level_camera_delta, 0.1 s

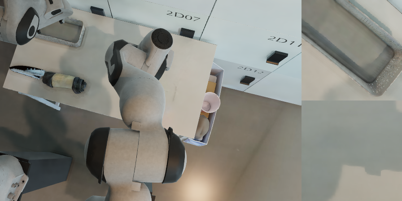R -38 1243 349, -26 97 3, 93 25 -26, 75. L -356 1132 445, 6 100 0, 91 -5 41, 76. Camera 1346, 0 99 16, 100 0 0

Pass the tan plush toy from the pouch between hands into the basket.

R568495455502499512503 L543462456499474504502
